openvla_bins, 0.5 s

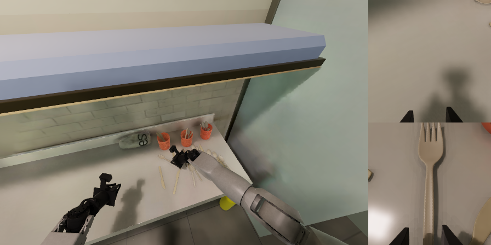R -78 266 897, -67 32 67, 47 -51 72, 24. L -339 321 656, 13 -7 99, 98 14 -12, 24. Base. Camera 849, 0 -72 -70

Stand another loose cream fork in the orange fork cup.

128 137 136 127 130 131 70 128 128 128 128 128 128 73 128 128 128
